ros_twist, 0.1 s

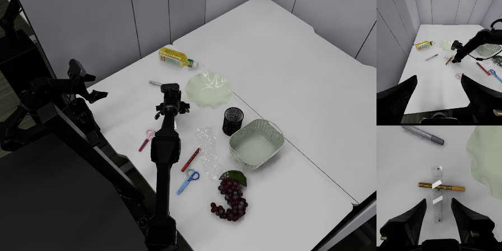R 351 172 49, 18 34 -92, 88 -48 -1, 56. L 96 309 257, 85 -2 -53, 0 -100 3, 100. Camera -105 -611 1259, 32 46 -83, 82 -57 0

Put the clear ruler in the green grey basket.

right_twist: {linear: {x: 0.000, y: 0.015, z: -0.055}, angular: {x: 0.01, y: 0.00, z: 0.06}}
right_gripper: {position: 0.056}
left_twist: {linear: {x: 0.000, y: 0.000, z: 0.000}, angular: {x: 0.00, y: 0.00, z: 0.00}}
left_gripper: {position: 0.100}
